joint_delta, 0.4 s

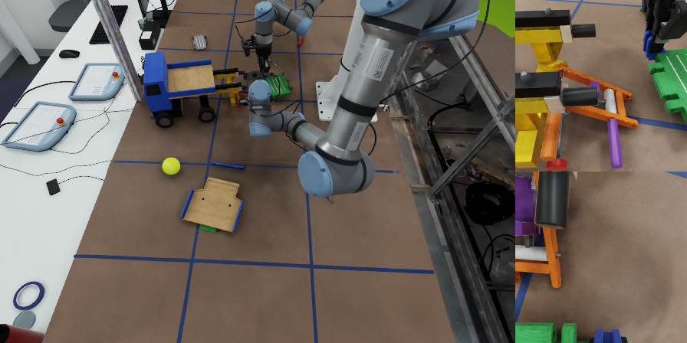R joints 28 -56 100 -92 109 52, 396 -120 70, 0 -1 -100, 31 -95 1, 24. L joints -32 -115 -86 -155 -116 -5, 431 103 78, 10 -63 -77, -99 -17 0, 33. Camera 379 1118 998, 2 -57 -82, -100 -3 0

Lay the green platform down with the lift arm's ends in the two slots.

R498526432549505553476 L500500500500500500501
